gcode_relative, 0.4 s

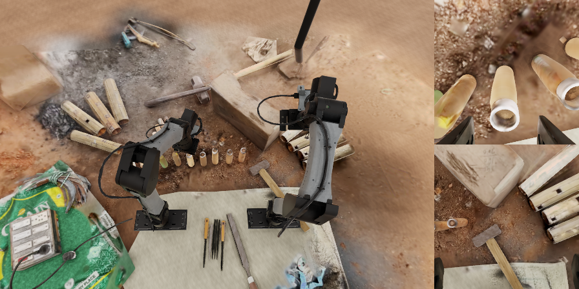R 268 -280 403, 45 -2 -89, -3 -100 0, 98. L 293 123 149, 12 -3 -99, -29 -96 0, 48. Camera -158 -1 1064, 46 0 -89, -2 -100 0

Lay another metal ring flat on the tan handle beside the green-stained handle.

T2 G91 G1 X72.0 Y-11.6 Z9.2 A-1.2 B-2.8 C-3.4 S42.4
